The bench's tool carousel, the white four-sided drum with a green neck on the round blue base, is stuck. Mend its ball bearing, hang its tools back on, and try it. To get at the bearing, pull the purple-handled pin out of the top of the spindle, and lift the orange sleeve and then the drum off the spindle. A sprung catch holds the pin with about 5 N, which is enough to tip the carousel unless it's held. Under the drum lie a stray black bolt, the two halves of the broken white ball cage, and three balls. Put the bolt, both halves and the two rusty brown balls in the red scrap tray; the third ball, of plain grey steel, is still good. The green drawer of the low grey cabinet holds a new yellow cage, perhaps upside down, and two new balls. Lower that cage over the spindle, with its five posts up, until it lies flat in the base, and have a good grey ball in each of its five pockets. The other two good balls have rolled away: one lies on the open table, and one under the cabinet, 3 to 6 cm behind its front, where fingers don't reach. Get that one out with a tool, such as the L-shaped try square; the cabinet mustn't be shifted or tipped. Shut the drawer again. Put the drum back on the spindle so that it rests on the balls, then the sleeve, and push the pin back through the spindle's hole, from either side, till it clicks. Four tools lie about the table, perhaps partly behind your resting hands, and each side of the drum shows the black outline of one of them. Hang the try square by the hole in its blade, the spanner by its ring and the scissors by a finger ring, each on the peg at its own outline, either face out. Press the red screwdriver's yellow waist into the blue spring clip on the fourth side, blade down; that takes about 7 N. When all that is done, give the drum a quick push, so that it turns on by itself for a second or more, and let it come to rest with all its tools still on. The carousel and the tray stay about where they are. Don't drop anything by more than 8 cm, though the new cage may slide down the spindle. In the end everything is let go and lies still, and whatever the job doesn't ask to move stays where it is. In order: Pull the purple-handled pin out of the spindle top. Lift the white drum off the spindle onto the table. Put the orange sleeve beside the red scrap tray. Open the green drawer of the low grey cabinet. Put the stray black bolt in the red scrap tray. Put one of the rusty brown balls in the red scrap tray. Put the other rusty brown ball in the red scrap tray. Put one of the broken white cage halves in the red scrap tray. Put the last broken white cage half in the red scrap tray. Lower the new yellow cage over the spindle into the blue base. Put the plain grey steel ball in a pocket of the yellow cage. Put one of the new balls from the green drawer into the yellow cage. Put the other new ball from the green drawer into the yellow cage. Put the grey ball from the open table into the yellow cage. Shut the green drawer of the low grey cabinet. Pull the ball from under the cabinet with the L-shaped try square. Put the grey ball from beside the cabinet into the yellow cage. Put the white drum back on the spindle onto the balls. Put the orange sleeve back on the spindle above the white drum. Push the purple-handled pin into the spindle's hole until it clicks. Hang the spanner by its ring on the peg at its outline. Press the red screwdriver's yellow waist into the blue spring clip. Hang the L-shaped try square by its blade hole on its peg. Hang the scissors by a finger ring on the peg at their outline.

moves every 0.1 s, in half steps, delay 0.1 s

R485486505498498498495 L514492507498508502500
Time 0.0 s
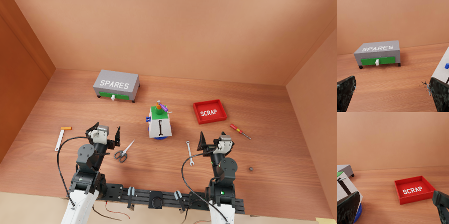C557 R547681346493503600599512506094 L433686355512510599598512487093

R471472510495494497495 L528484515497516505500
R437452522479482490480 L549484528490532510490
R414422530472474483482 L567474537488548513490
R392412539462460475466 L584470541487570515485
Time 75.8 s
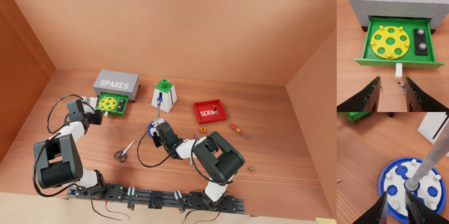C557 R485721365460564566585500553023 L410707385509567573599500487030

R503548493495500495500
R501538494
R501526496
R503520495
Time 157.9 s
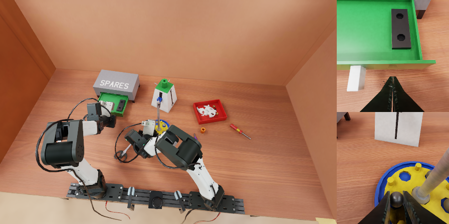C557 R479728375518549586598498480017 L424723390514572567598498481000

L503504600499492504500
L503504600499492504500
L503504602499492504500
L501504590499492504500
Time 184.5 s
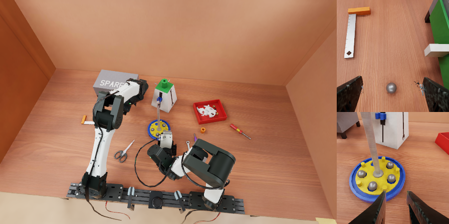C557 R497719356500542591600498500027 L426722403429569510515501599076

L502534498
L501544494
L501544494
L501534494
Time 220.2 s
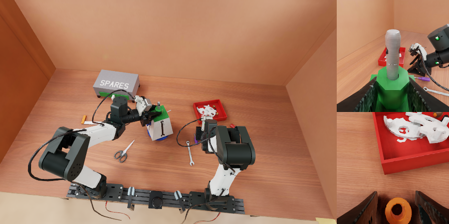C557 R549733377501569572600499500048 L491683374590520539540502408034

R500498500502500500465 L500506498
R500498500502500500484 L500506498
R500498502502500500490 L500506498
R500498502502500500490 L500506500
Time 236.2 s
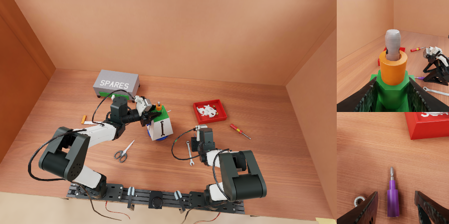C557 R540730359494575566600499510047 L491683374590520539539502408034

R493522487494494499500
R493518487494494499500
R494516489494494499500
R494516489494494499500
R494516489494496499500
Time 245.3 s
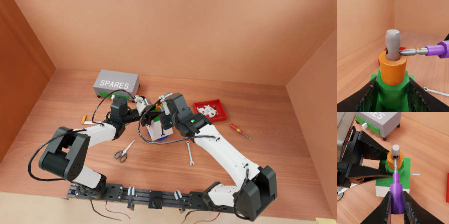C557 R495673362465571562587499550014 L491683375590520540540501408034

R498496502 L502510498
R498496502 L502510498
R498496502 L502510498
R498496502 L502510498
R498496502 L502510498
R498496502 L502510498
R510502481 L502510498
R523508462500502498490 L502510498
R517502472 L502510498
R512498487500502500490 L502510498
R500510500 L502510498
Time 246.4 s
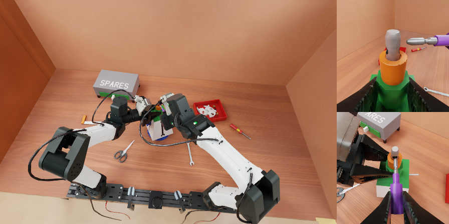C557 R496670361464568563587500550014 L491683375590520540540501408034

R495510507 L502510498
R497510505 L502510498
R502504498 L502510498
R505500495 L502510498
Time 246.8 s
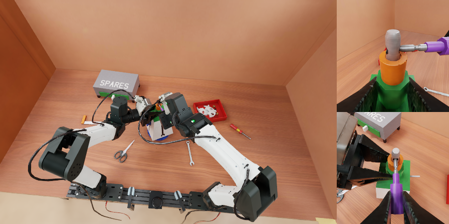C557 R495672362464569563587500550014 L491683375590520540540501408034

R505500493 L502510498
R505502493 L502510498
R505502493 L502510498
R505502493 L502510498
R505502493 L502510498
R505502495 L502510498
R505500495 L502510498
R503500495 L502510498
R503498497 L502510498
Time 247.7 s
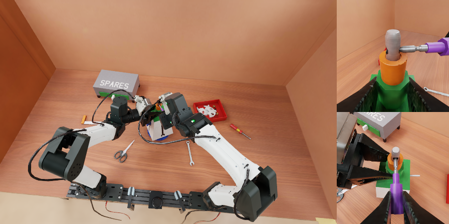C557 R495672362465570562587500550014 L491683375590520540540501408034

L502510498
L502510498
L502510498
L502510498
R500504500 L502510498
R497506503 L502510498
R495506505 L502510498
R493508508 L502510498
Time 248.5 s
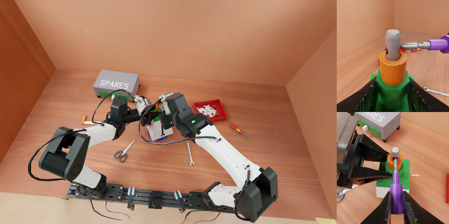C557 R495671362465570563587500549014 L491683375590520540540501408034

R493506508 L502510498
R493506508 L502510498
R493506508 L502510498
R493506508 L502510498
R493506508 L502510498
R493506508 L502510498
R495502505 L502510498
L502510498
L502510498
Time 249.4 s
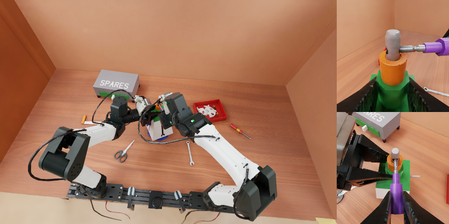C557 R495672362465570563587500549014 L491683375590520540540501408034

L502510498
L502510498
L502510498
L502510498
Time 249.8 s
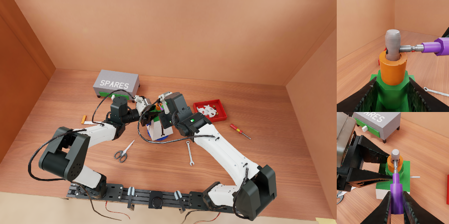C557 R495672363465569563587500549014 L491683375590520540540501408034

L502510498
L502510498
R497502505 L502510498
R495502513 L502510498
R490502519 L502510498
R488502521 L502510498
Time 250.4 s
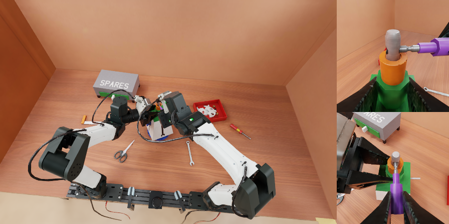C557 R494672364465570563587500549014 L491683375590520540540501408034

R489502523 L502510498
R489502523 L502510498
R489502523 L502510498
R488502521 L501510496
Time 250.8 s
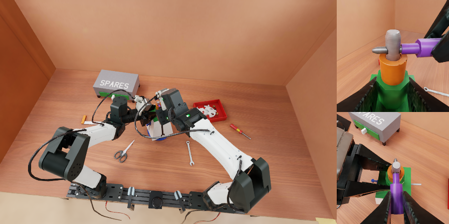C557 R492672367465570563587499549014 L490683375589520540541501409034

R491502516 L505508495
R494502511 L508508490502506502490
R498504502 L510508488502508502490
R503504493 L510510488502508502490
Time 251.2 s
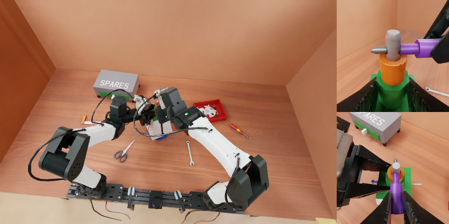C557 R491672368465570562587500549014 L490683376589520542543500409034

R504504491 L510510488502506502490
R508502490 L510510488501506504490
R508502490 L510510488501508504490
R509502492 L508508488503506503490
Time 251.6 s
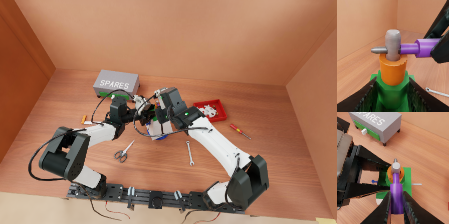C557 R491672368465570562587500549014 L490683376589520542542501409034

R509502492 L510506490503506503490
R509502492 L510508488503508503490
R509502492 L510508488503506503490
R509502492 L510506490503506503490
R509502492 L508508488503506503490
R507502492 L508508490503506503490
R503502495 L508508490503506503490
R501502496 L508510490500506502490
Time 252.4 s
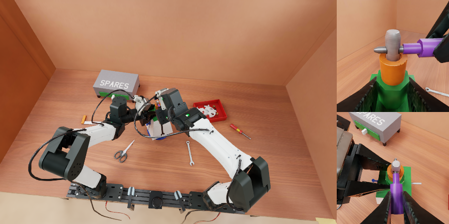C557 R491672367465569563587500549014 L490683376589520541542501409034

L508510490
L506510491
L507510492
L507510492
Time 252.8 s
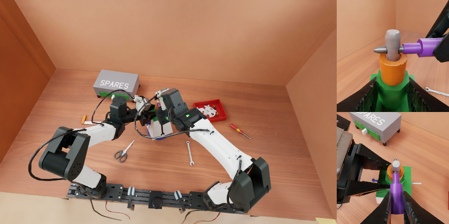C557 R492672367465569563587500549014 L490683375589520541541502409034

L507510492
L507510492
L507510492
L507510492
R493498514 L507510492
R483494528500498500490 L507510492
R479494535 L507510492
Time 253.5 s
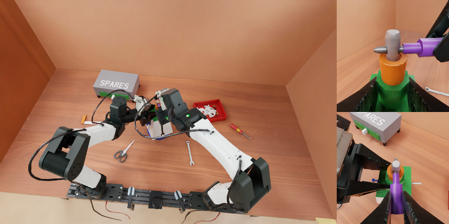C557 R492672367465569563587500549014 L490683375589520541541502409034

R478494540 L506510491
R480494533 L508510488501508504490
R482496530 L510510488501508504490
R491500516 L510508488503508503490
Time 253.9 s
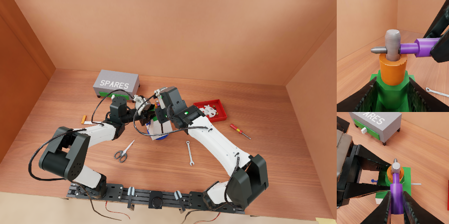C557 R491672368466571562587499550014 L490683376589520542543501410034

R498502502 L510506488503508503490
R501504496 L510508488503508503490
R506502489 L510506488503508503490
R506502491 L508508490503506503490
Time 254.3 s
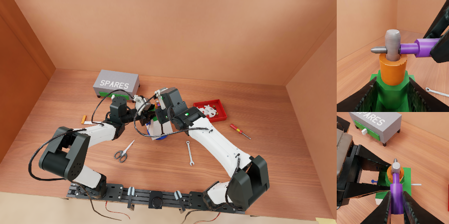C557 R491672368465569563587499550014 L490683376589520541542501409034

R503502495 L508508490
L507508492
L505508493
L505508493
L507508492
L507508492
L505508493
R500502500498500498519 L505508493498504502527
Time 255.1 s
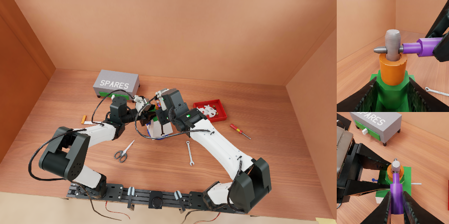C557 R492672367464569563587499550014 L490683375589519541541502409034

R500502500498500498519 L507508492498504502527
R500500502498500500513 L507498496500502500516
R497496505 L504488499
R497496505 L500488502
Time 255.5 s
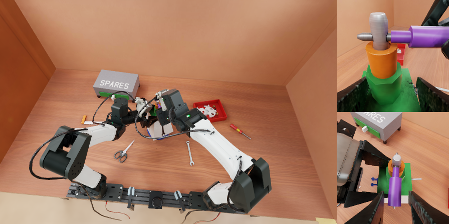C557 R492673366465570562587500550032 L491686374589523539539502408059

R497496505 L500488502
R506490491 L487476495503500495500
R517482476502502500500 L473464487505500495500
R530478459500504498500 L454462475505502495500
R538470447500504498500 L437460473507502494500
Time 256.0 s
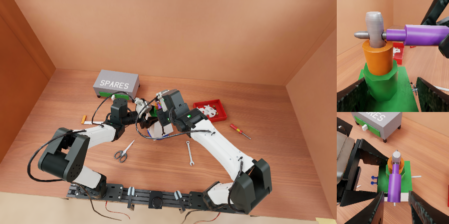C557 R493672364465571561587500550032 L489685372589523539540501408060

R553504444487508495500 L431462474500492510500
R570540444473514489500 L433462473491482524500
R578582461453520479506 L447452481496482528500
R577600477442526476506 L454442504506480527500
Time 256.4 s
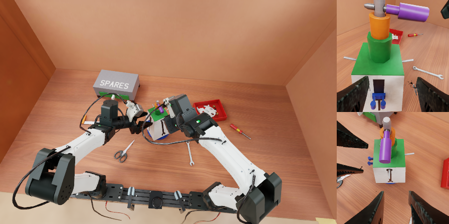C557 R503675355472580553588499547033 L478687364585538538544491411060

R570614485431528476507 L467452517512484518500
R567614486430530478505 L479460525516488509500
R562610485433532482500 L487462525517492503500
R562614483433532482500 L490464521512494499500
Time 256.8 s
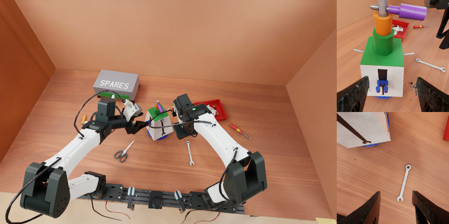C557 R519697349495599516595499532041 L475685363578547541549495413060

R553618481440528486500 L492462518512496497500
R547622480447524489500 L492462518512496497500
R527594484468516495500 L495468513510496498500
R511574485481510496500 L497480507506498499500
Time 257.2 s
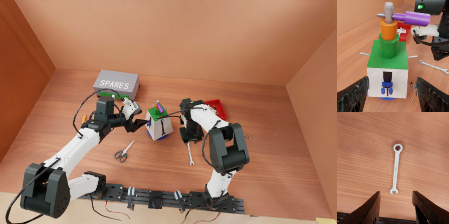C557 R528718345505598481598499518041 L474682365577545544551498414060

R500538492494504499500 L499490504
R499518494 L498496502
R500508492
R501508494
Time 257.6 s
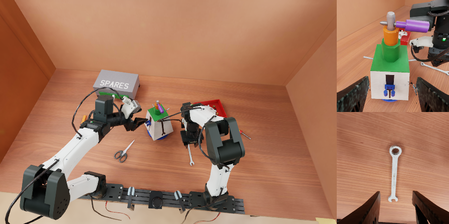C557 R529724345505597477599499516041 L473680366577544546551499414060

R501508494
R501506494
R501506496
R500504498
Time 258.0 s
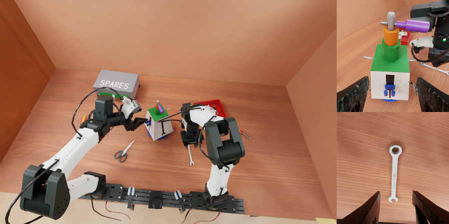C557 R529724344505597477599499516041 L473680366577544546551499414060

R500504498
hold
hold
hold
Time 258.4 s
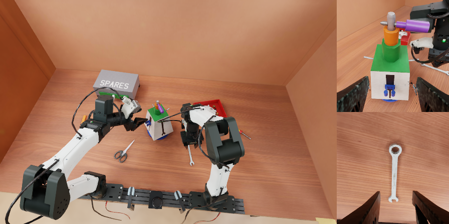C557 R529725344505597476599499515041 L473680366577544546551499414060

hold
R498516498
R495534497
R496544493498502498500
R498544492
R499532494
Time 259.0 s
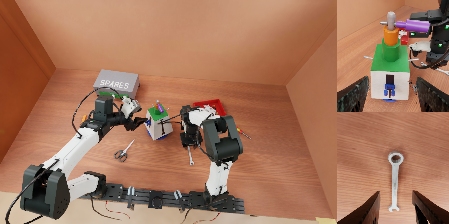C557 R529731344505597476599499514041 L473680366577544546551499414060

R497524497
R498512498
R498506498
R498506498
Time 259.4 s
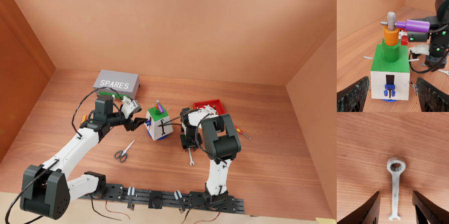C557 R529734344505597476599499514041 L473680366577544546551499414060

R498506498
R498506498
R498506498
R498506498
R498506498
R498506498500498500460
R498506498500498500460
R500506498500498498483
R502506498500498498493
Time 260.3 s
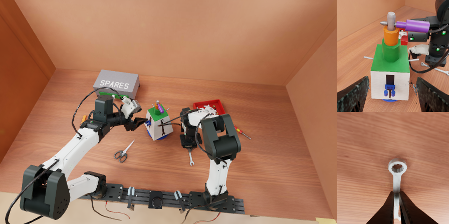C557 R529734344504597476599499513008 L473680366577544546551499414060

R501506496500498498493
R501506496500498498493
R496476511504498501493
R491446526511498502493
R492420518525492503493
R492398512540486504493
R480392500563476509493
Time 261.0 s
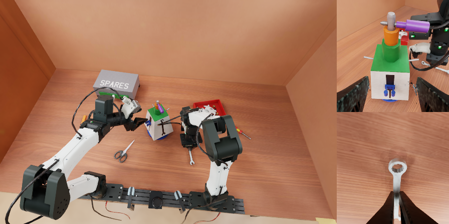C557 R528729344503598480599500514008 L473680366577544546551499414060

R470404492578470512493
R463420489585470517493
R463426488588472518493
R462436486584476519493
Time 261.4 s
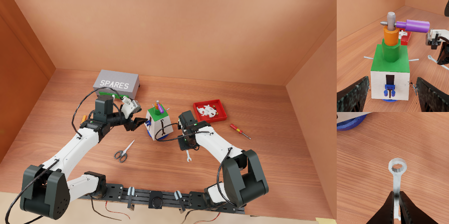C557 R521715343491597524596502528008 L473680366577544546551499414060

R462442484582478521493
R457444491581482526493
R452444496580484528493
R453458518565490525493
